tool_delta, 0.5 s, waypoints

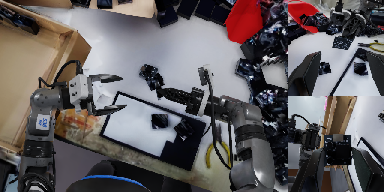R 48 785 155, -94 12 32, 19 96 19, 35. L -55 750 146, 98 12 14, 15 -6 -99, 60. Camera 888, 0 98 18, 100 0 0

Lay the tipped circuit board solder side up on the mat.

R492487506516509518493 L501506514491504503499
